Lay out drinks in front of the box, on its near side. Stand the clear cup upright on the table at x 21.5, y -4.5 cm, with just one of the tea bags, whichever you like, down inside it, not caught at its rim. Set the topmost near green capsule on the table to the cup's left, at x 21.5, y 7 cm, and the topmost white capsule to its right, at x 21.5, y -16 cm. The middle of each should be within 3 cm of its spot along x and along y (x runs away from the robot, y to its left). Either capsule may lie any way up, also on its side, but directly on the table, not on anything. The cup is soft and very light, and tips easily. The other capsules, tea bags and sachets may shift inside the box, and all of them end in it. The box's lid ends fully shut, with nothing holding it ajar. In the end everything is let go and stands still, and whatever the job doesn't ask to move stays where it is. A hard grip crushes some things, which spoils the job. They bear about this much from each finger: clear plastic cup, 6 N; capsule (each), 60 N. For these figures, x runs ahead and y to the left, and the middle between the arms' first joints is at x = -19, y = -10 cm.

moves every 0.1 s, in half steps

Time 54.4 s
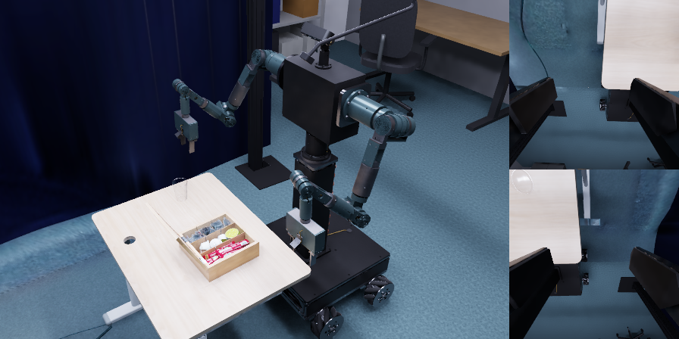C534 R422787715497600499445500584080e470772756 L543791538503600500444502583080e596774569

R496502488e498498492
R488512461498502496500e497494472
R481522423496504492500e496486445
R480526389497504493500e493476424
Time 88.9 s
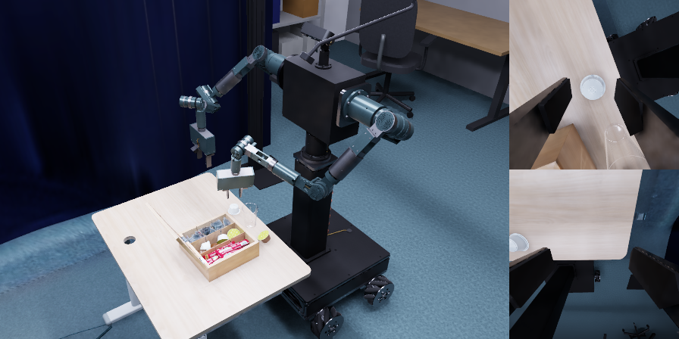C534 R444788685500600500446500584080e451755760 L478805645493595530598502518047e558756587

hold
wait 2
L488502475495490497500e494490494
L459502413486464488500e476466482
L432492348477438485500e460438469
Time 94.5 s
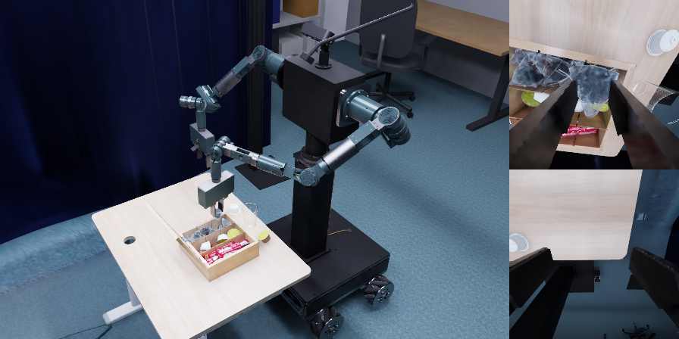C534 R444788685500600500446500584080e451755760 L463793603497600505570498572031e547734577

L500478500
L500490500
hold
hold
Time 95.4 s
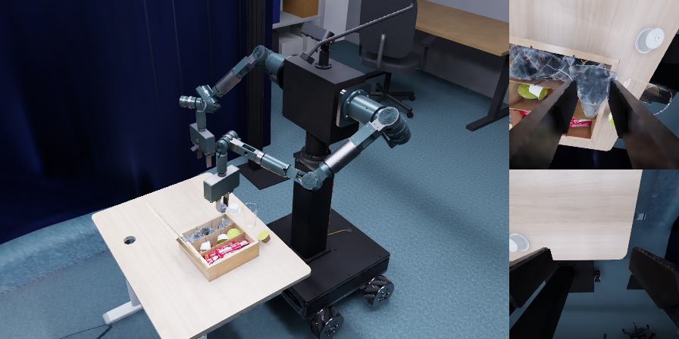C534 R444788685500600500446500584080e451755760 L470790608497600503569500573031e549737574

L587504545495500497500e533544483
L597504545496500495500e534544484
L594502543498502496500e533540486
L577502532e527532489
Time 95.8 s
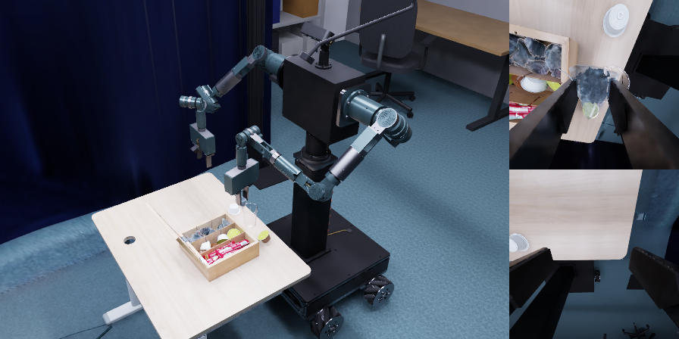C534 R444788685500600500446500584080e451755760 L490790617499600501569500572031e556745571

L550502519498502499500e518520495
L519502508e506506499
hold
hold
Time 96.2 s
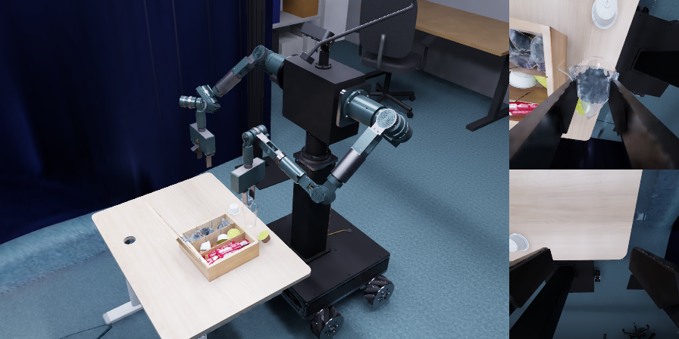C534 R444788685500600500446500584080e451755760 L494791619500600500570500572031e558748571

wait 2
L506510502
L513518502
L511512502e516534523
L503514499e515536532
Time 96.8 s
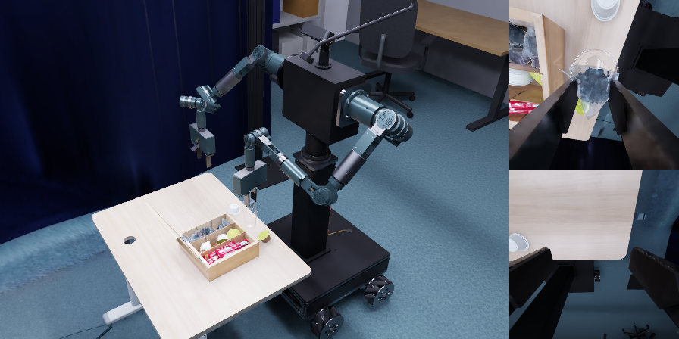C534 R444788685500600500446500584080e451755760 L496793618500600499569501572031e560752572

L501522506
L501516503
L502514501
L500514500e513524523
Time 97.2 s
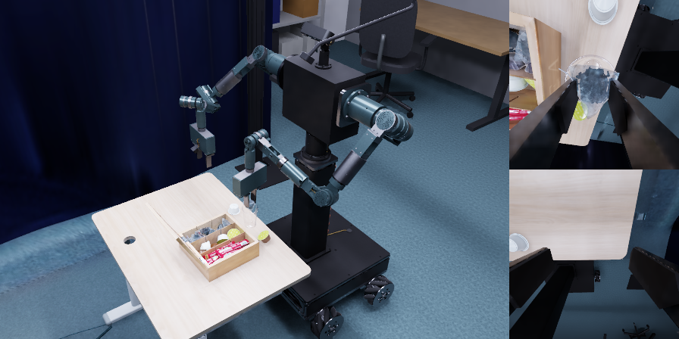C534 R444788685500600500446500584080e451755760 L496797619500600499569501572031e561755575

L501512498e513528528
L502512504
L501512503
L500510500
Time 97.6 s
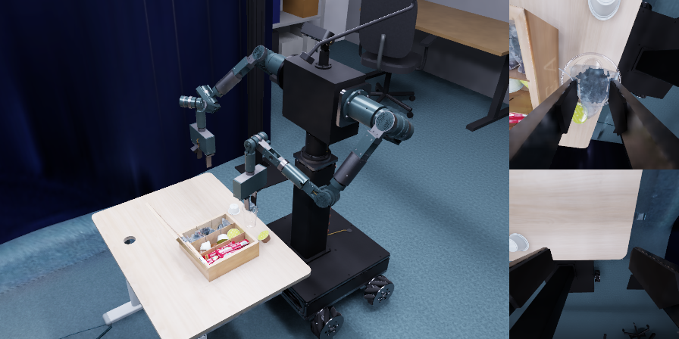C534 R444788685500600500446500584080e451755760 L496799619500600500569500572031e563758578

L500506500e507510512
Le504510512
L501500503500500500521
L500500500500500500521
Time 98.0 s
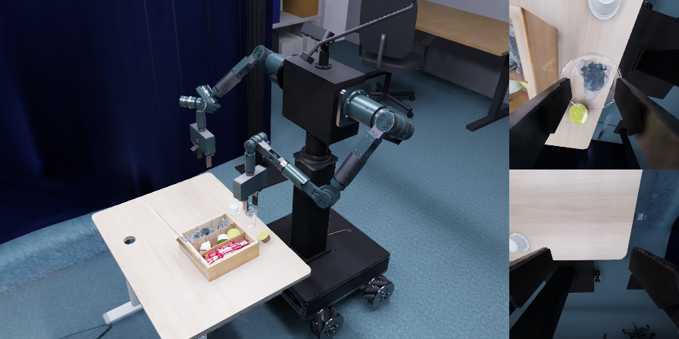C534 R444788685500600500446500584080e451755760 L496800619500600499570501572049e564759579

L500500500500500500505
hold
hold
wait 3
L500488500
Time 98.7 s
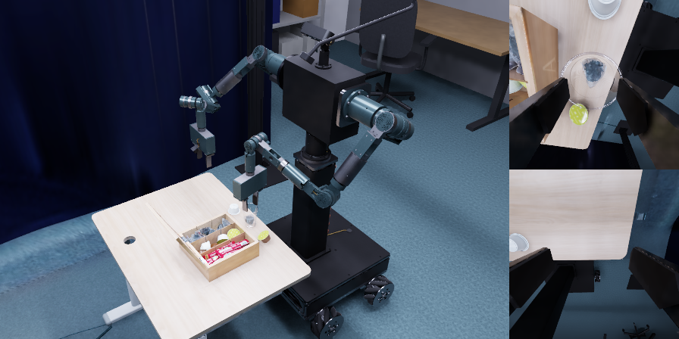C534 R444788685500600500446500584080e451755760 L496800619500600499570501572052e564759579

L500478500
L500476500
L500474500
L500486500
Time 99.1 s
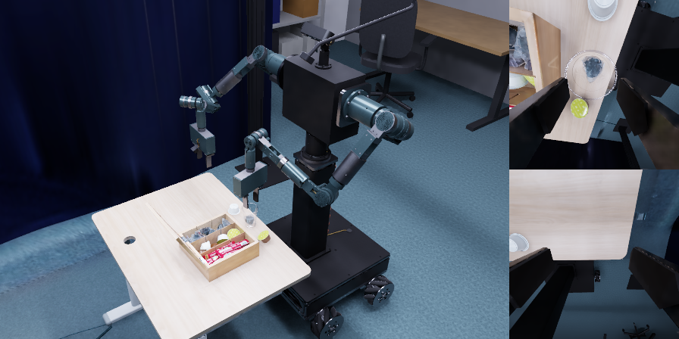C534 R444788685500600500446500584080e451755760 L497795619500600499570500572052e562758579

hold
hold
hold
L496500499504500501500e501500498
L486504500512498500500e506502494
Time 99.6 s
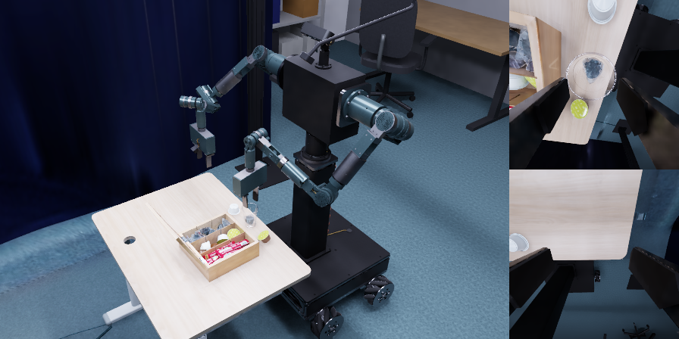C534 R444788685500600500446500584080e451755760 L496795619500600502569498572052e563758579

L472506496522496503500e510506492
L456506490532494506500e516510487
L443502482540488512500e521512483
L432496469546484518500e526514479
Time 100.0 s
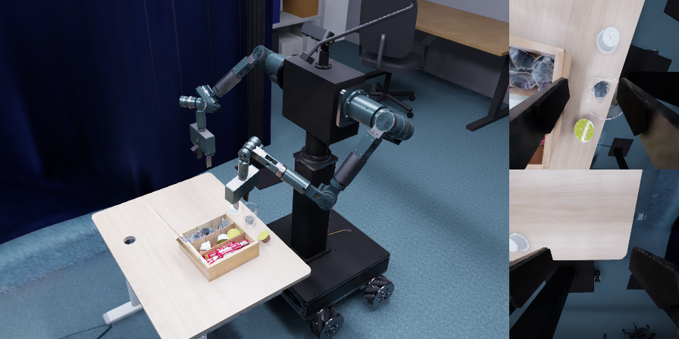C534 R444788685500600500446500584080e451755760 L486795618493597524567486573052e565759577

L421488453547480524500e528514480
L410478429548474529500e529514481
L406468402546470535500e529514481
L410460374541464539500e532514480
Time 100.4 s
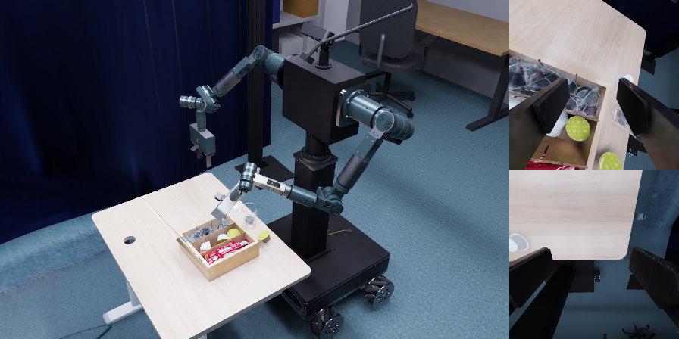C534 R444788685500600500446500584080e451755760 L464788600460573555556472578052e573763572

L421456347537458541500e533514483
L435456326532454542500e532514488
L454460314525452538500e529512488
L473466315519452534500e527510489
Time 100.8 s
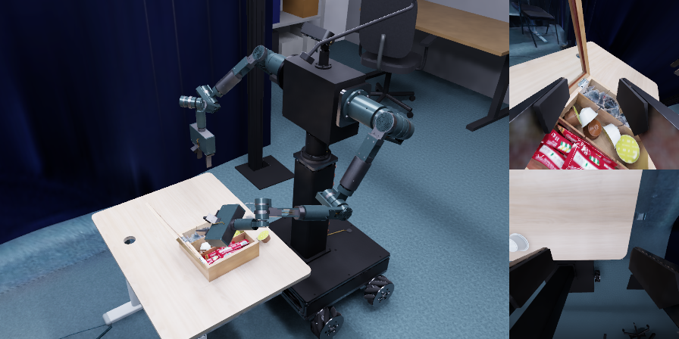C534 R444788685500600500446500584080e451755760 L451778562423542548537469587052e579765569

L493472325512456529500e524510492
L507480351509464523500e518506495
L511488388506472516500e514504497
L508494436503484509500e508504498
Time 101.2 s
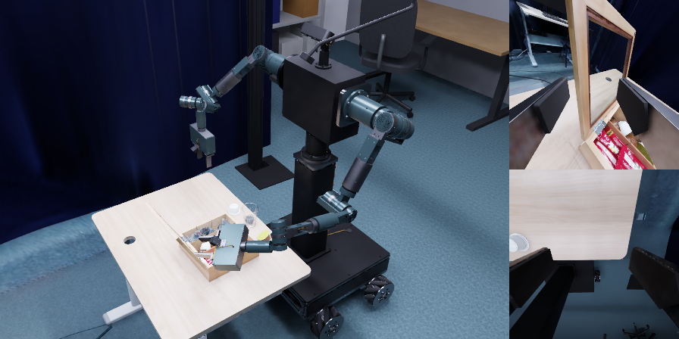C534 R444788685500600500446500584080e451755760 L452774533408526528519467593052e583767568

L504500479e503502499
L502502497
hold
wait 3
L489502502
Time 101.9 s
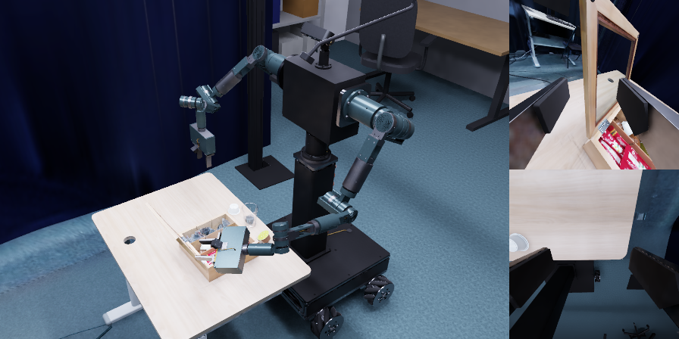C534 R444788685500600500446500584080e451755760 L452775531407525527518467593052e583767568

L478504505
L474506507
L474506507
L474506507
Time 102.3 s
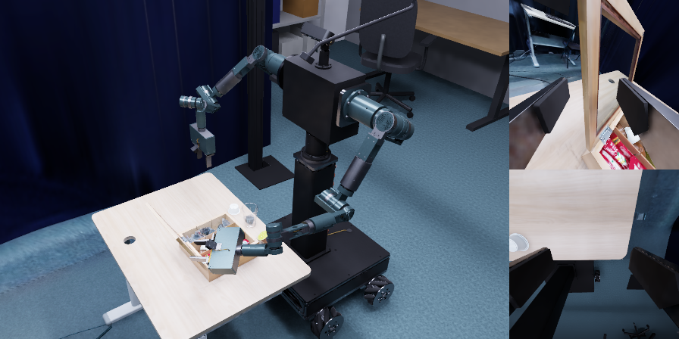C534 R444788685500600500446500584080e451755760 L447777532407525527518467593052e580765568

L477504506500502500500
L478504507
L477504509
L483502508
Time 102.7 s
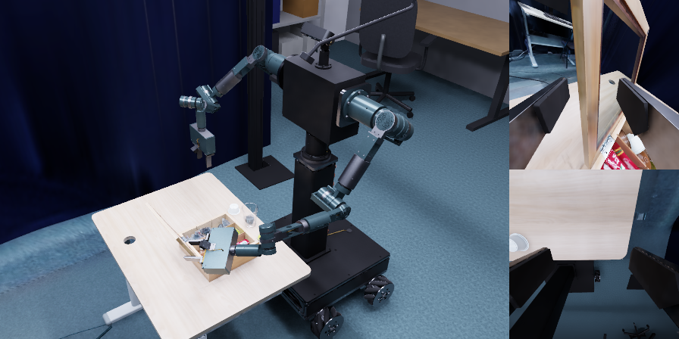C534 R444788685500600500446500584080e451755760 L442778534407525528519467593052e577762567

L498496513495504504500
L511492519490508508500
L508494513492506504500e516508494
L512496510493504503500e519510493
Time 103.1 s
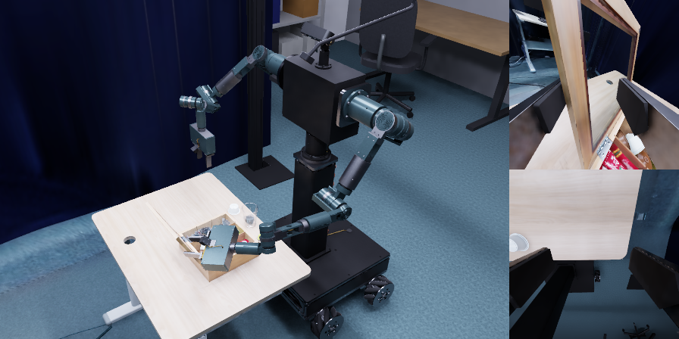C534 R444788685500600500446500584080e451755760 L442776537408523530523472593052e577763567

L519494515491506506500
L520494518490506508500
L513496513492504504500
L514496512491506506500
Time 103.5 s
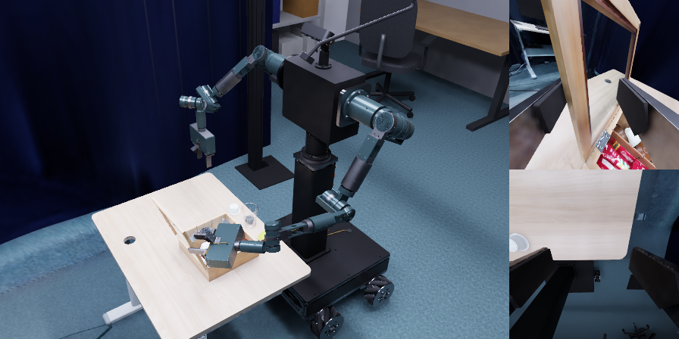C534 R444788685500600500446500584080e451755760 L446774539408521532527479594052e581766568

L521494511485510512500
L521496511486510510500
L522498510486508510495
L525498509481510514495
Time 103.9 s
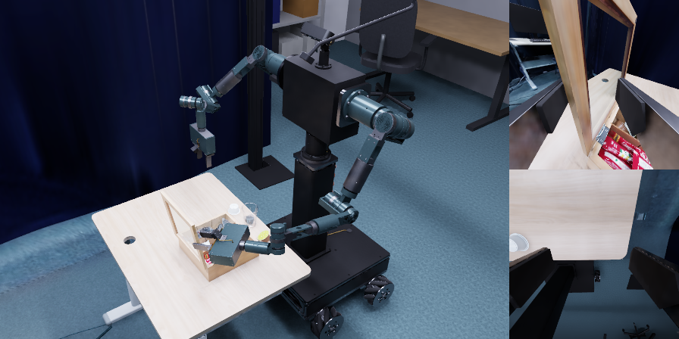C534 R444788685500600500446500584080e451755760 L451773543409517537537495593049e585768568

L523500508482510512494
L523500508481510511494
L526502508475510512494
L518502505482508510495
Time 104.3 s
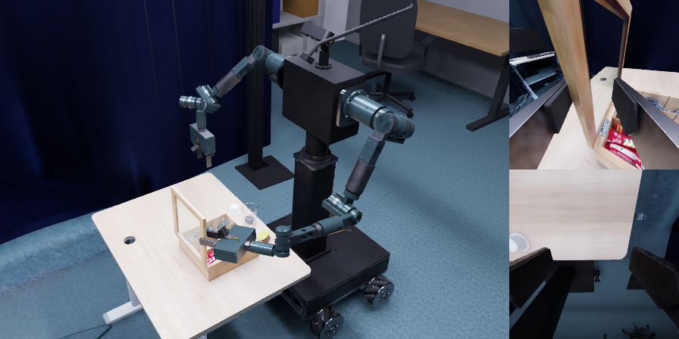C534 R444788685500600500446500584080e451755760 L456773545411515542544513589041e588769568

L519504508482508510500
L525504509477508513500
L519504508482506510500
L518506509482506510500
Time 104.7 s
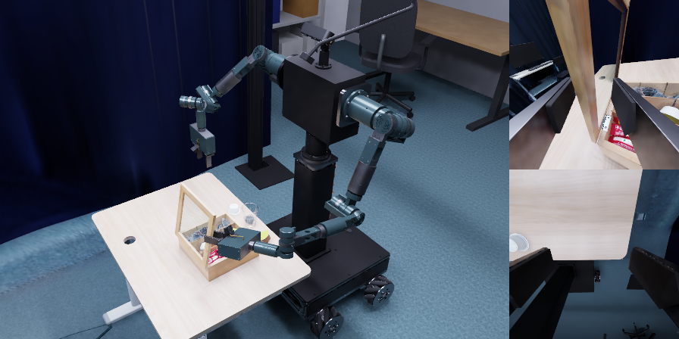C534 R444788685500600500446500584080e451755760 L459774547412514545547528584040e590771567

L523506513478508512500
L519508510482508510500
L518510512482506510500
L521512511479506510500
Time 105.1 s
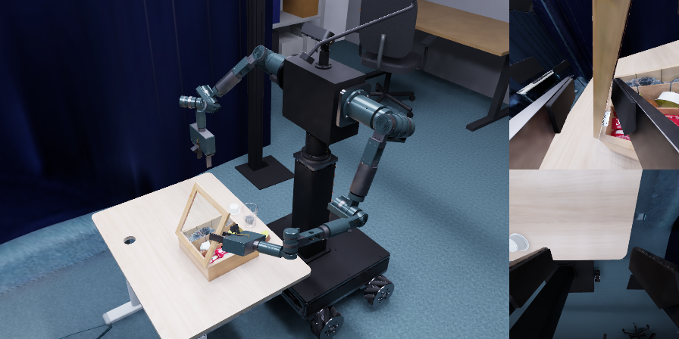C534 R444788685500600500446500584080e451755760 L464775551414514549549547574039e594773568

L522512514480506508500
L518512512477504509500
L520514513475504510500
L518512512478504507500
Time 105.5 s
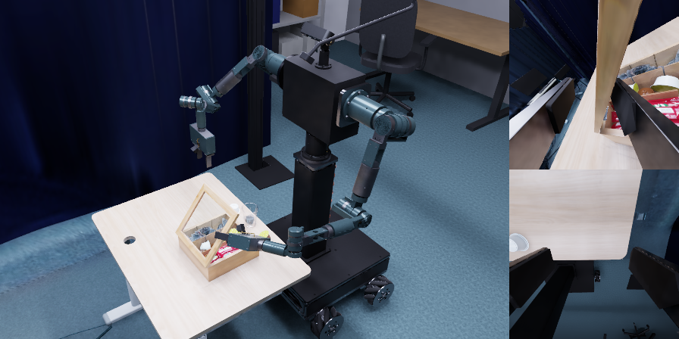C534 R444788685500600500446500584080e451755760 L469778554414517549548562562039e598775570

L517514511480504508500
L518518512477504509500
L517516511478504507500
L515516510477504509500
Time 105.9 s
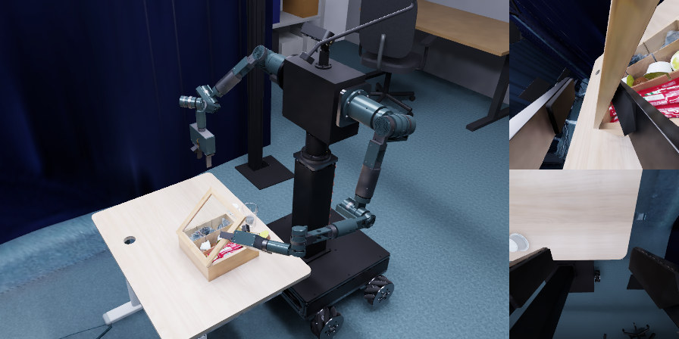C534 R444788685500600500446500584080e451755760 L472782556415519549545575549039e602777572

L515518510475506510500
L512516510478504507500
L512516510478504507500
L514520512476506508500
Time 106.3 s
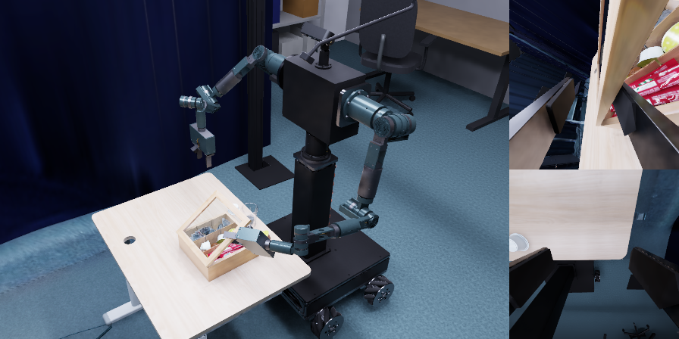C534 R444788685500600500446500584080e451755760 L475785558415523548541586532039e606778573

L512518508481504507500
L510518507480504508500
L511522509476504511500
L511522509480502508500
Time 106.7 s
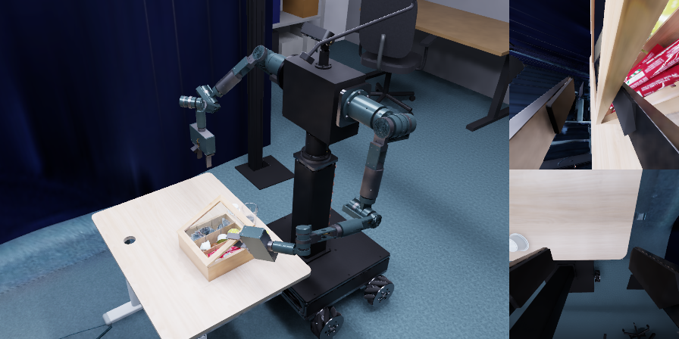C534 R444788685500600500446500584080e451755760 L478790560415525547535592515039e609780575

L511524509480504508500
L509524508477506509500
L506518506482502505500
L506520506482502505500
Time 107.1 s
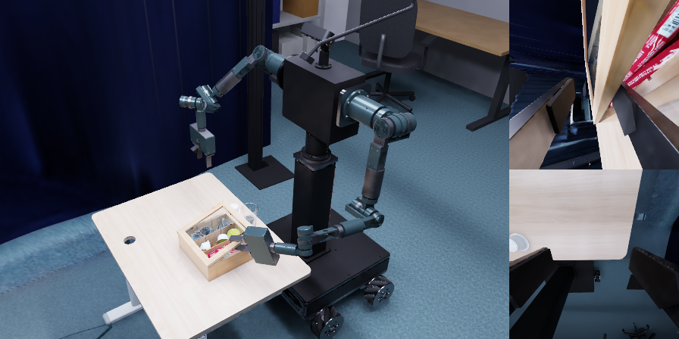C534 R444788685500600500446500584080e451755760 L479795561415527545530595500039e612781576

L506522509479506510500
L506520506480504508500
L505518503484502506500e520498487
L510510492492502502500e521494475
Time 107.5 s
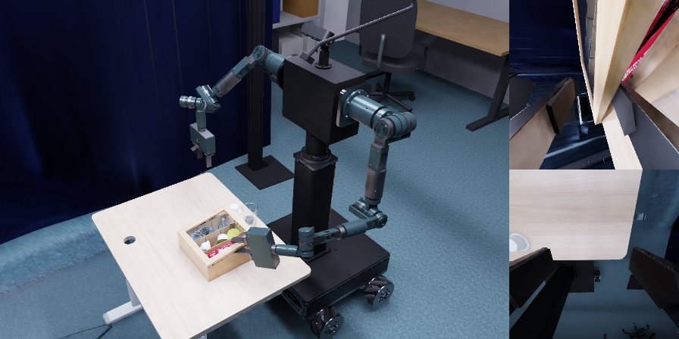C534 R444788685500600500446500584080e451755760 L481798562414528544524596487039e615781576

L517506482
L509502487
L508500488
L510500485
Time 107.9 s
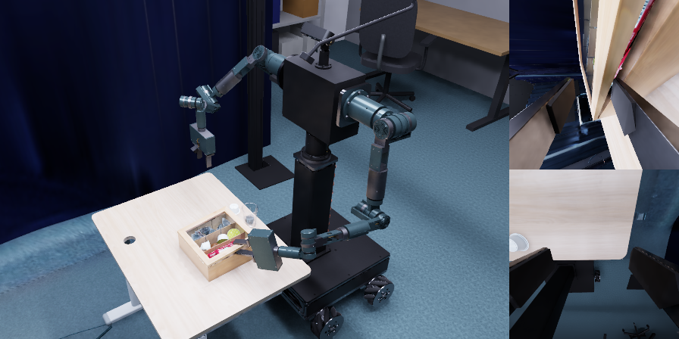C534 R444788685500600500446500584080e451755760 L483799559415529544525596486039e617780573

L510500485e513494480
L512494486499500502516e517494478
L517488485500500500516
L516486487
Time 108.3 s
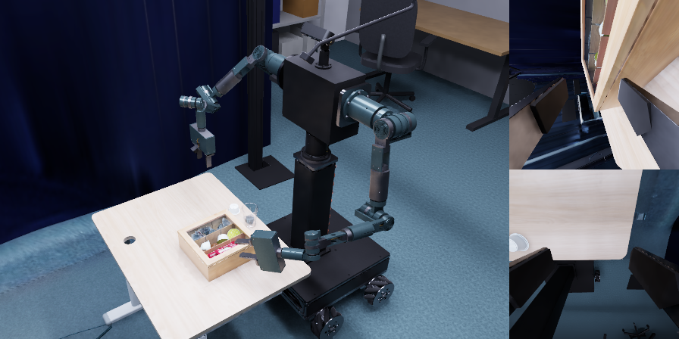C534 R444788685500600500446500584080e451755760 L485796556414528544524596486055e619779570

L515484488500500500525
L515484488500500500525
L516482487500500500505
L510490492
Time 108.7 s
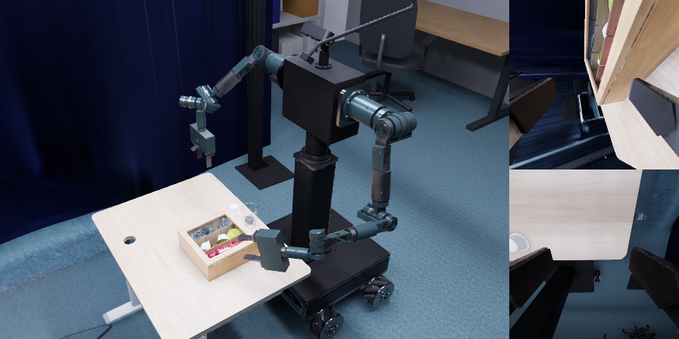C534 R444788685500600500446500584080e451755760 L488793553414528544524596486080e622779569

hold
hold
hold
hold
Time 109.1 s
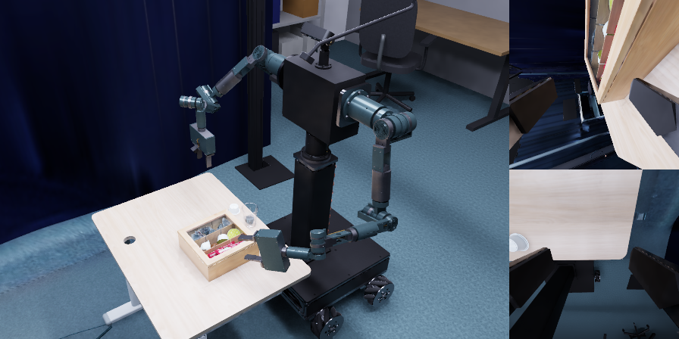C534 R444788685500600500446500584080e451755760 L489793552414528543524596486080e622779568

hold
hold
hold
hold
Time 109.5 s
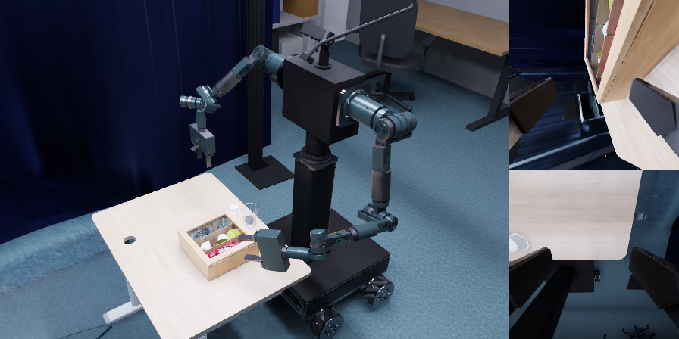C534 R444788685500600500446500584080e451755760 L489793552414528543524596486080e622779568

hold
hold
hold
hold
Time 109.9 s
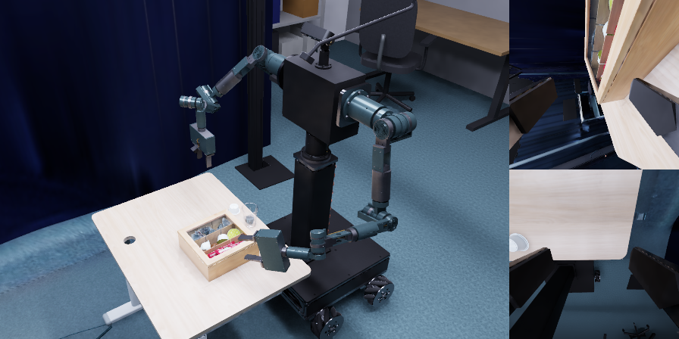C534 R444788685500600500446500584080e451755760 L489793552414528543524596486080e622779568

done
